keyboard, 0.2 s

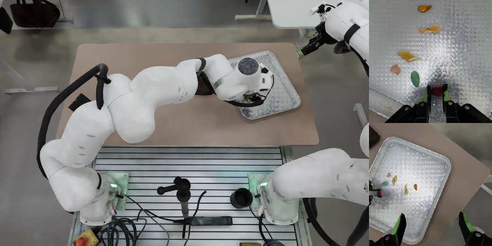R 494 738 680, -30 90 32, 74 0 67, 87. L 296 948 569, 25 94 22, 69 -1 -73, 21. Camera 971, -1 91 42, 100 1 0

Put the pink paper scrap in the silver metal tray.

L> x21
